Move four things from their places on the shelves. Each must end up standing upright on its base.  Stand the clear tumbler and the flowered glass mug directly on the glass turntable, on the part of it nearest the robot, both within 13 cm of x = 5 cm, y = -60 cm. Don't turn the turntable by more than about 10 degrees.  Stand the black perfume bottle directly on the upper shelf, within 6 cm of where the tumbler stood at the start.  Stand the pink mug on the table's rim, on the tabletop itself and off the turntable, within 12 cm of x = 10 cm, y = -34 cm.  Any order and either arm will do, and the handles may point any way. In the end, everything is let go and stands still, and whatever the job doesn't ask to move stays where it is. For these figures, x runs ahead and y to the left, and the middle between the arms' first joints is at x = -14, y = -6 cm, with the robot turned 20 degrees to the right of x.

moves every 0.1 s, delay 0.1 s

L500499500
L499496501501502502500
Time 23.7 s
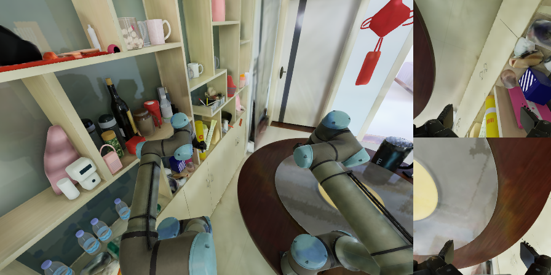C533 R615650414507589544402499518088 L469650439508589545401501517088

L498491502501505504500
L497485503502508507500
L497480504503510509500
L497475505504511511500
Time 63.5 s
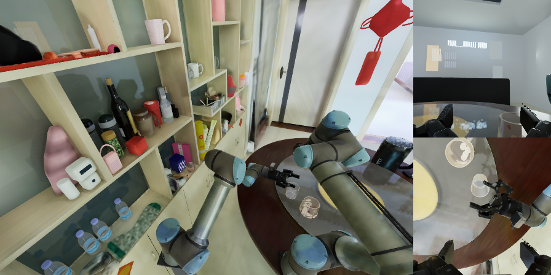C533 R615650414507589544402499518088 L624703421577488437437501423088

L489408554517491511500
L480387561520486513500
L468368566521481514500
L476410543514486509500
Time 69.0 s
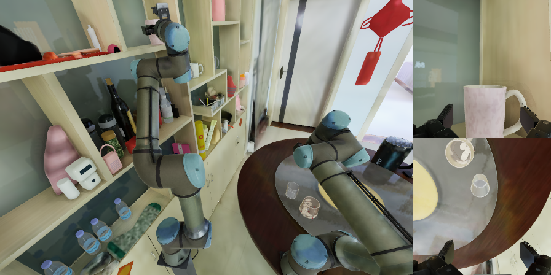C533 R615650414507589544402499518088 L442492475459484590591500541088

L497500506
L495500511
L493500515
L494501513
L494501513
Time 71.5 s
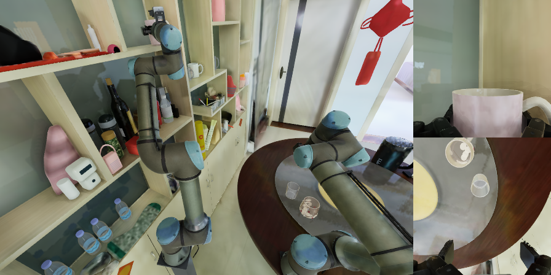C533 R615650414507589544402499518088 L434492494459484590591500541077

L501498499500500500460
L501495498501500501460
L502493496503500501490
L502492496503500501490
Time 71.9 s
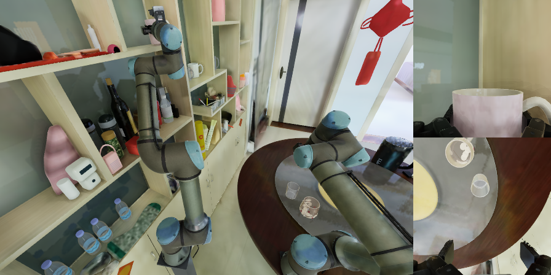C533 R615650414507589544402499518088 L434491493459482590591500541077

L502493496503501501490
L502491494503500501490
L501496498
L501496497
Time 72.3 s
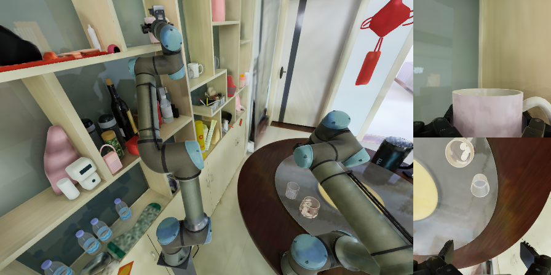C533 R615650414507589544402499518088 L434489493460479589591500541077

hold
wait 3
L511498493501502502490
L536493476503505505490
L565490453506508509490
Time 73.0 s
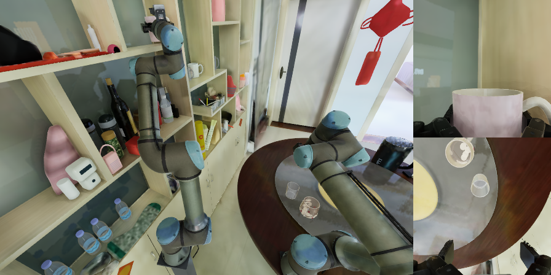C533 R615650414507589544402499518088 L437488491461478589592501540077

L577488433508509510490
L568493431508509509490
L544496447505506505490
L520499473503503502490
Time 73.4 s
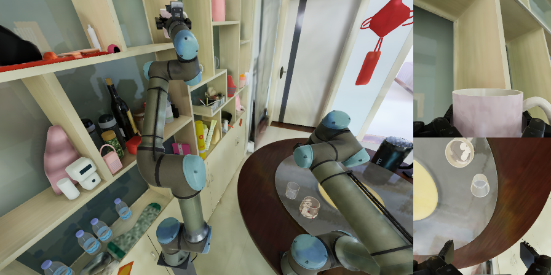C533 R615650414507589544402499518088 L461485470474466590595508530077

L504499491
hold
L500499498
hold
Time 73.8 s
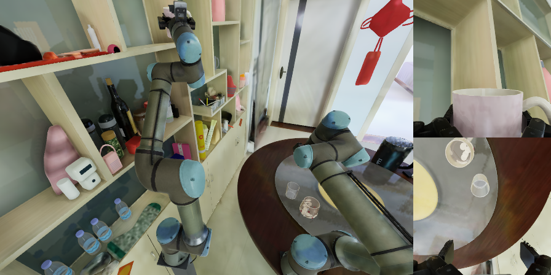C533 R615650414507589544402499518088 L464485466476464590595508529077

hold
L502502502
L510511509500503500490
L523524520500506500490
L538540530500509500490
L549550531500511499490
L560566535500514499490
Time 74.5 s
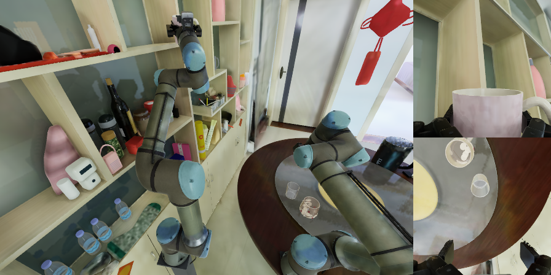C533 R615650414507589544402499518088 L473494473482464592597508522077

L568578531500516499490
L574590524500518499490
L577598513499518499490
L577604501499519499490
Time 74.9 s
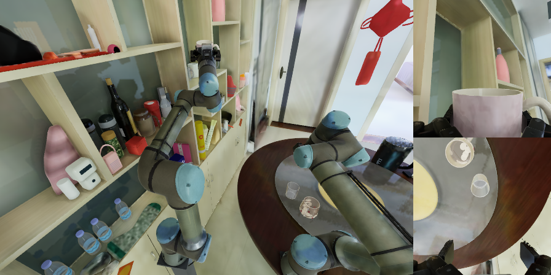C533 R615650414507589544402499518088 L498523482501464593600507502077

L575606487500519499490
L569606475500519499490
L561602464499518499490
L551595457499517499490
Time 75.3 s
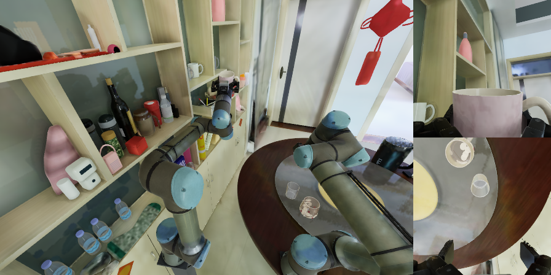C533 R615650414507589544402499518088 L524561477522464591598506479077

L541585453499515499490
L531573453499513499490
L523559457499511499490
L515544466499509499490
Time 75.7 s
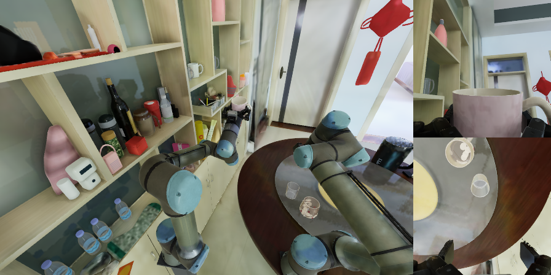C533 R615650414507589544402499518088 L538590460538465586592504461077

L508527479500506500490
L503512491
L501503498
hold
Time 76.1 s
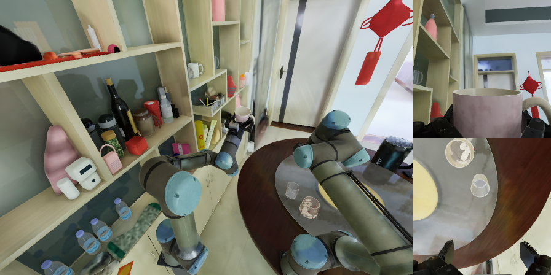C533 R615650414507589544402499518088 L541600453544465583589504455077

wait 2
L503504501
L511517504500503500490
L523536509500508501490
L534556512499513502490
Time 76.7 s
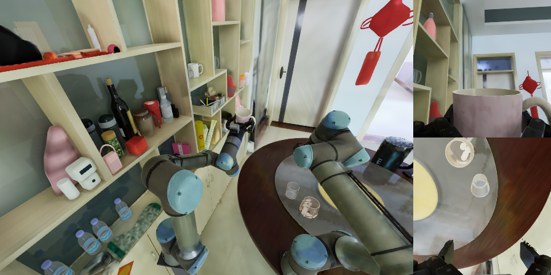C533 R615650414507589544402499518088 L545605454547465581587504452077

L541575512499516503490
L543592506498519503490
L542606499498521504490
L537616488497523505490
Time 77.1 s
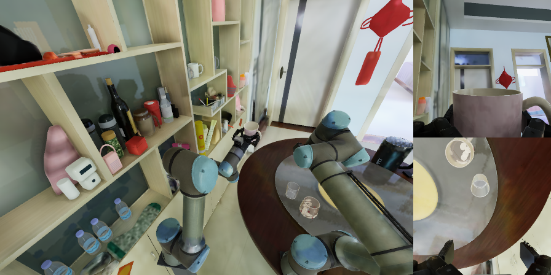C533 R615650414507589544402499518088 L560635456565468569574506433077

L530622477496524505490
L520624463495525505490
L512622452494525505490
L503615442494524505490
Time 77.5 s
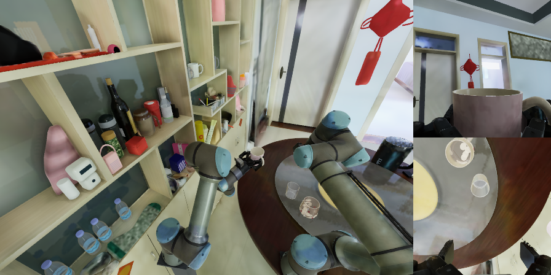C533 R615650414507589544402499518088 L569679444585476547549507413077

L497605436494522505490
L491592433494520505490
L489577435495518504490
L488561442495515504490
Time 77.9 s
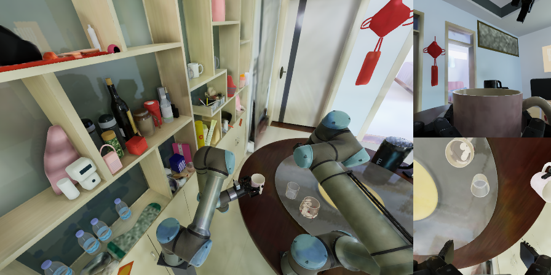C533 R615650414507589544402499518088 L566714421596484524525503403077

L490544455496511503490
L493527472497507502490
L497512488499503501490
L499503497
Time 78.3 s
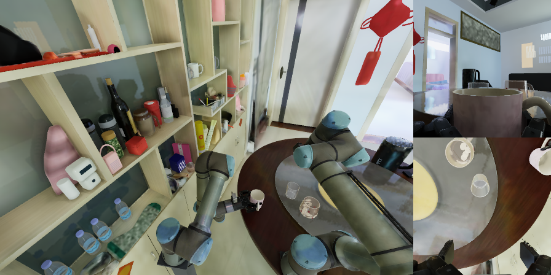C533 R615650414507589544402499518088 L563726408598487514514500401077

hold
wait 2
L500505500
L500511500
L500514500
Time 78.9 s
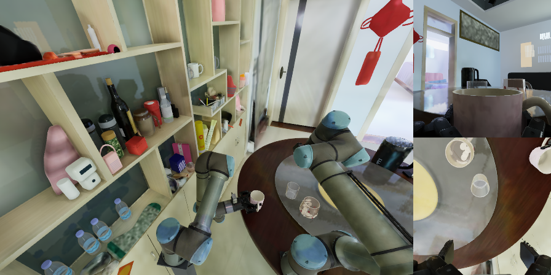C533 R615650414507589544402499518088 L563728408598487514514500401077

L500510500
L500506500
L500504500500500500514
L500503500500500500511
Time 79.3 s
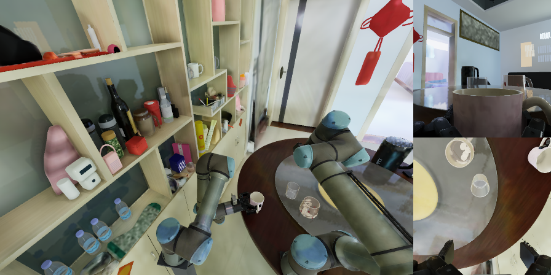C533 R615650414507589544402499518088 L563730408598487514514500401077

L500504500500500500511
L500506500499500500505
L494505499
L488503498
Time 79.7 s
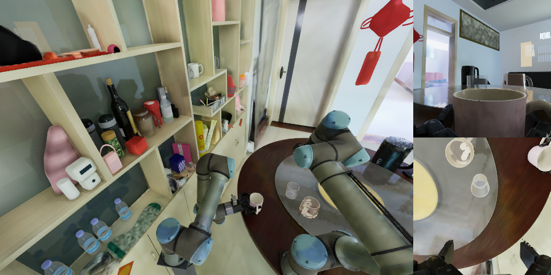C533 R615650414507589544402499518088 L563731408598487514514500401088

L483501497
L485501497
L486501497
L487502497
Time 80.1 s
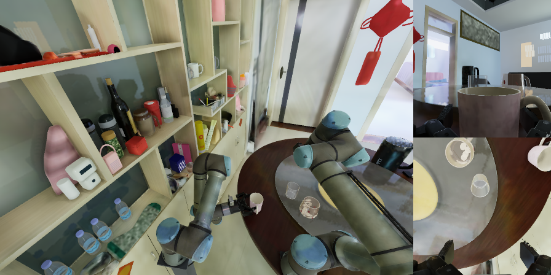C533 R615650414507589544402499518088 L557731408598487514514500401088

L487502497
L488501498
L490501498
L492501498
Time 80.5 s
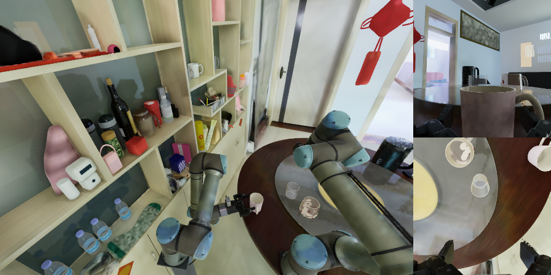C533 R615650414507589544402499518088 L553731407598487514514500401088

L493496498
L492491498
L493489499
L493489499
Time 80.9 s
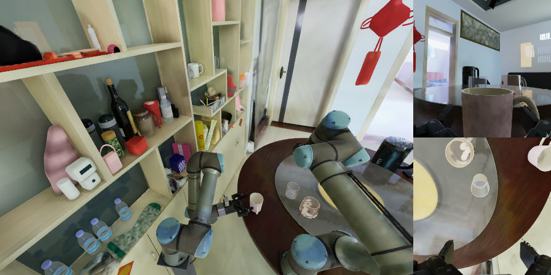C533 R615650414507589544402499518088 L551730407598487514514499401088

L493488499
L494489498
L497493499
L499498499
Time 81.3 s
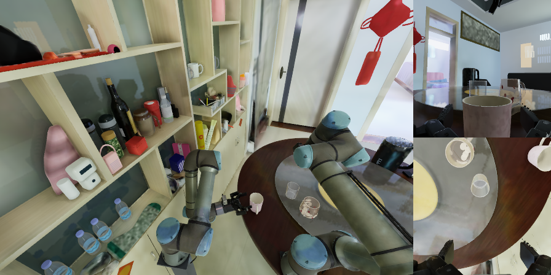C533 R615650414507589544402499518088 L548726406598487514514499401088

hold
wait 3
L504487500500499499500
L511459498499497497500
L516434495499495495500
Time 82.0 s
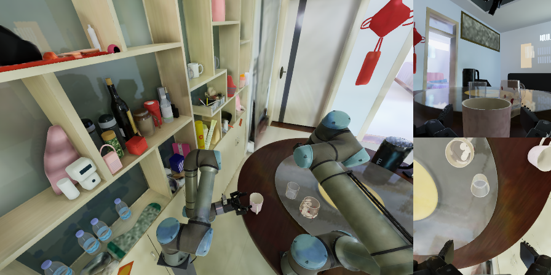C533 R615650414507589544402499518088 L549723406598487515515499401088

L514439492499495496500
L507467495500497498500
L502491498
hold
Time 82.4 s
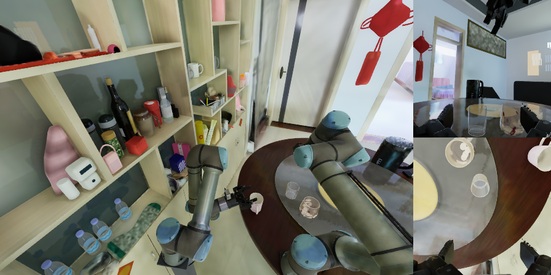C533 R615650414507589544402499518088 L553705404597483520520497402088

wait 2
L500498503
L500494511499497499500
L499487524499494499500
L498480537499490498500
L496472548499487498500
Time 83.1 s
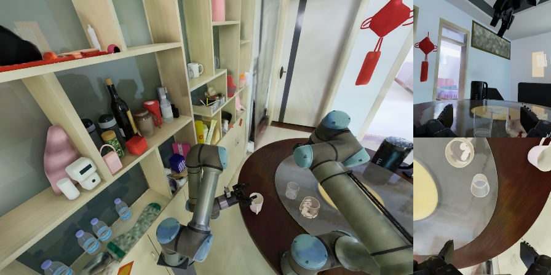C533 R615650414507589544402499518088 L553703409595482525524496403088

L493466557499483497500
L490460564499480497500
L485456569499478497500
L480451571498477497500
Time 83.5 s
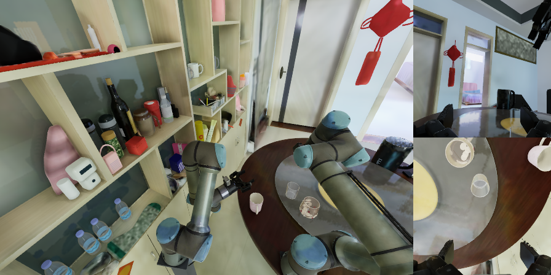C533 R615650414507589544402499518088 L550690430587480545544494411088

L473447570497475498500
L467444567497473499500
L459442562497471499500
L453440555498471500500
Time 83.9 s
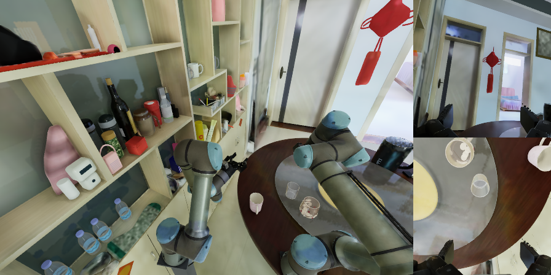C533 R615650414507589544402499518088 L541672456568481571570489430088

L447439546497471500500
L442439536497471501500
L437441525496470501500
L434442514496471502500
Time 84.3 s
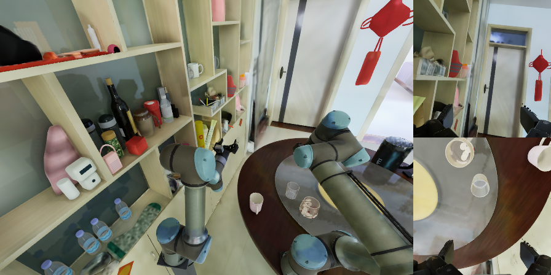C533 R615650414507589544402499518088 L521650472537484591591488460088

L433445502496472503500
L433447493496473503500
L434451484496474503500
L438455477496476503500
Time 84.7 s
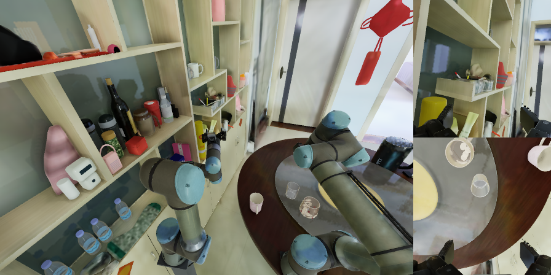C533 R615650414507589544402499518088 L494628473499491600600490500088

L442460473496479503500
L449465471496481503500
L455470472497484502500
L464477474497487502500
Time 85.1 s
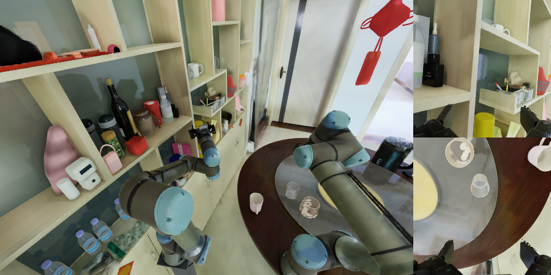C533 R615650414507589544402499518088 L476617464478495597597494522088

L473483480498491502500
L484489487499494501500
L493495495
L498498499
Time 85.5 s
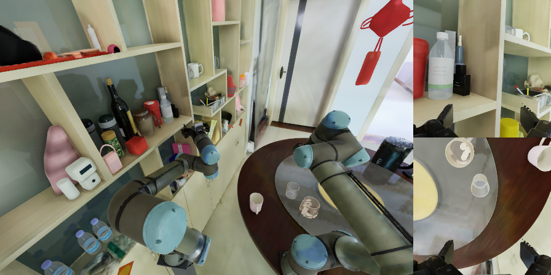C533 R615650414507589544402499518088 L467611458467496594594496533088

hold
hold
hold
L497498505500499500460
L494497510500498500460
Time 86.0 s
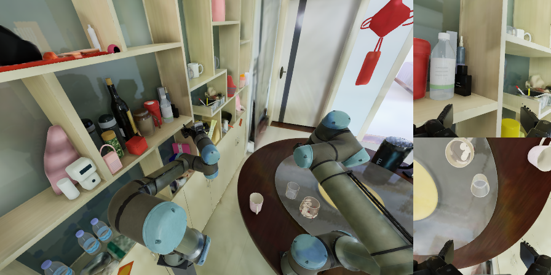C533 R615650414507589544402499518088 L467611458466496594594496533086

L491497514500497501460
L492498514500497501467
L491498514500497501483
L493498512500498500491
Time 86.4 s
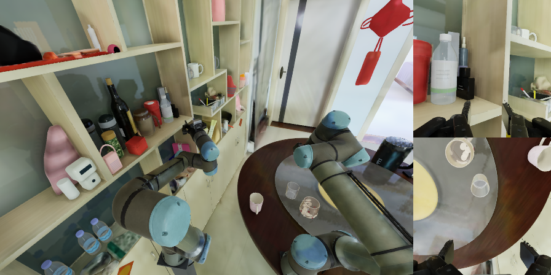C533 R615650414507589544402499518088 L464610462463496593593497537040

L493498512500498500500
L493498512500498501500
L492498514500497501500
L491498514500497501500
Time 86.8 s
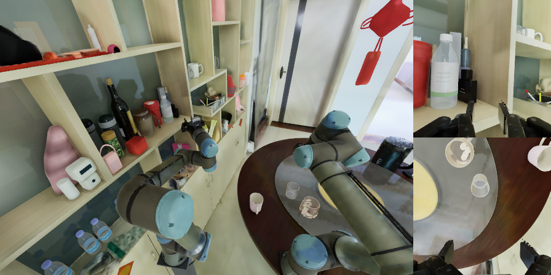C533 R615650414507589544402499518088 L461608466461495592592497539035

L491498515500497500500
L490498514500496500500
L491498514500496501500
L491498514500496501500
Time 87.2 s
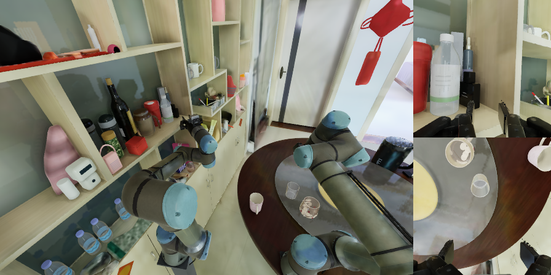C533 R615650414507589544402499518088 L458607471457495590590497543035

L491498514500497501500
L493498512
L492499511500497500500
L492499512500496501500
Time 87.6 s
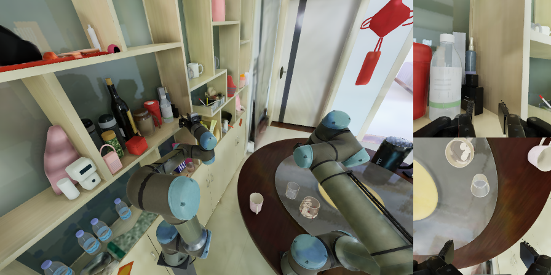C533 R615650414507589544402499518088 L455606476454494589589498546035

L490499514500495501500
L491499514500496501500
L491499514500496500500
L492499513500496501500
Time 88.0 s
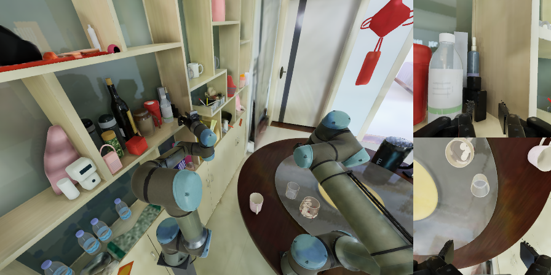C533 R615650414507589544402499518088 L452606480449494586586498551035

L492499511500497501500
L492500510500497501500
L494500508
L495500508500497500500
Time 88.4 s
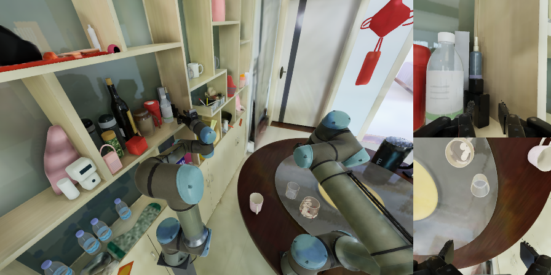C533 R615650414507589544402499518088 L449605485446493584584499554035

L495500507
L495501507500497501500
L495501506
L496500506500497501500
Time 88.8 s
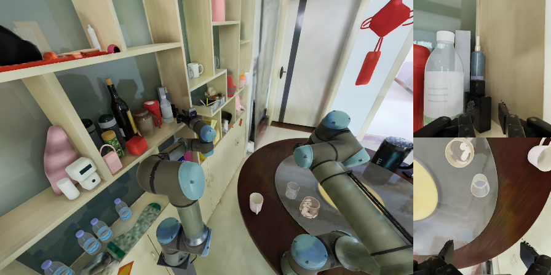C533 R615650414507589544402499518088 L447605486444493582583499556035

L496500506
L497501506
L498501504500499500500
L498501504
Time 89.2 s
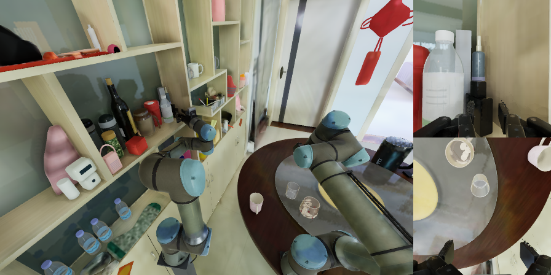C533 R615650414507589544402499518088 L446605488442492581581499558035

L498501503500498500500
L498501503
L498501503500498501500
L498501503
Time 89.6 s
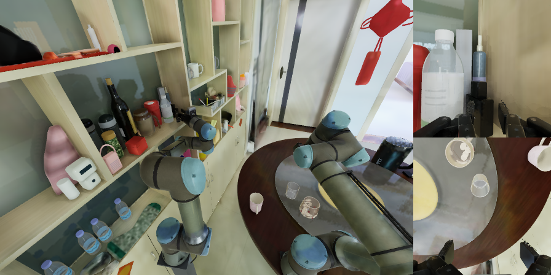C533 R615650414507589544402499518088 L445604489441492580580499559035

L498501503
L498501503500499500500
L499501503
L498501503500498500500
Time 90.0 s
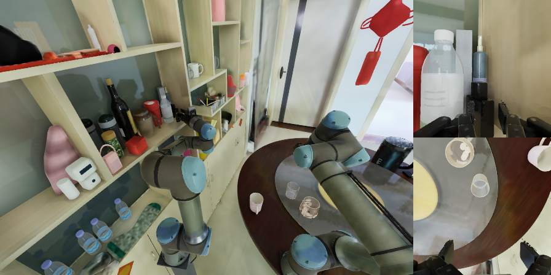C533 R615650414507589544402499518088 L445604490440491579580500561035

L498501503
L498501503
L499501503
L499501503500499500500
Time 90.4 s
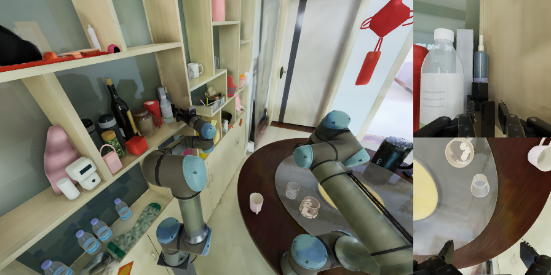C533 R615650414507589544402499518088 L444604491439491578579499562035

L499501503
L499502502
hold
hold
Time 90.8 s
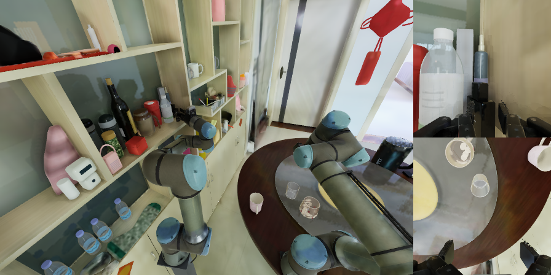C533 R615650414507589544402499518088 L444605491438491578578499562035

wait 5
L496500505
L492499509
L490499511
L491499511
L491500511
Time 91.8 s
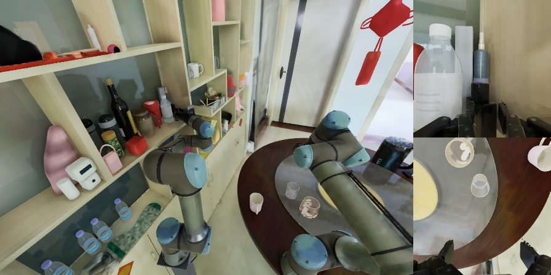C533 R615650414507589544402499518088 L441605495438491578578500562035

L492500510
L494500507
L498500504
L499499502
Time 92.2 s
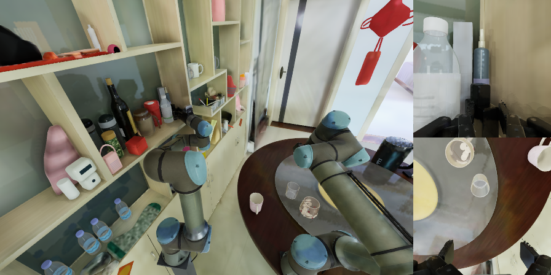C533 R615650414507589544402499518088 L438605497438491578578500562035

L500500501500500500465
L500500500500500500465
L501500500500500500466
L500500500500500500468
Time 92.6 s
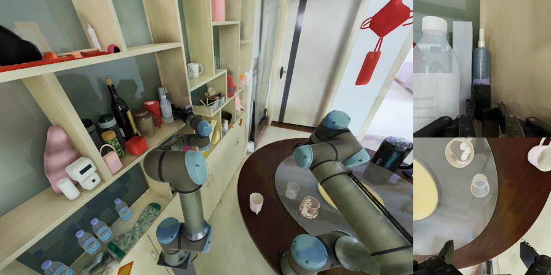C533 R615650414507589544402499518088 L438605498438491578578500562033

L500500500500500500468
L500500500500500500468
L502498499
L503496498501500501490
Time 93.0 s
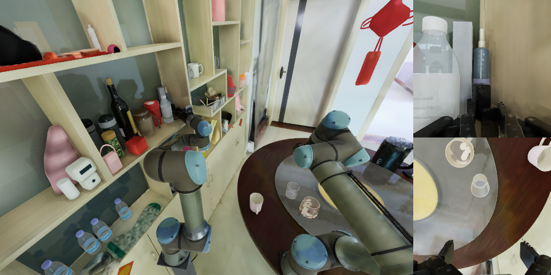C533 R615650414507589544402499518088 L438605498438491578578500562031

L507496494
L510497490
L513499488
L511499488
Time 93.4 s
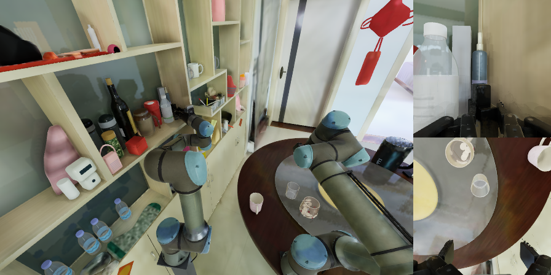C533 R615650414507589544402499518088 L441604495438490578578500562030

L510498488
L509499489
L509498489
L508499490
